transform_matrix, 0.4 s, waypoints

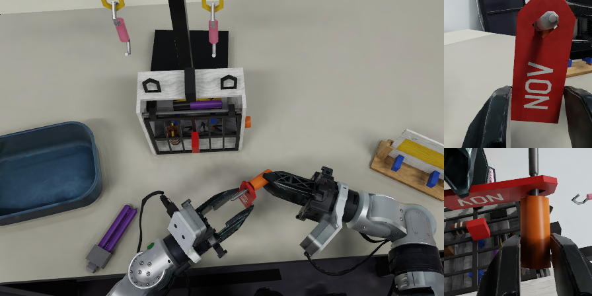R 262 -79 142, 35 93 11, 12 -16 98, 17. L 242 -37 110, 53 -84 9, -85 -53 0, 29. Camera 64 3 709, 41 -2 -91, -6 -100 0
right matrix: -0.927 0.124 0.353 0.262 0.332 -0.159 0.930 -0.079 0.171 0.979 0.107 0.142; gripper: 0.017
left matrix: -0.046 -0.847 0.529 0.242 0.078 -0.531 -0.844 -0.037 0.996 0.003 0.091 0.110; gripper: 0.029

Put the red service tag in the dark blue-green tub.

right matrix: -0.921 0.120 0.370 0.264 0.350 -0.164 0.923 -0.079 0.171 0.979 0.109 0.143; gripper: 0.000
left matrix: 0.007 -0.836 0.549 0.226 0.013 -0.549 -0.836 0.017 1.000 0.013 0.007 0.120; gripper: 0.000
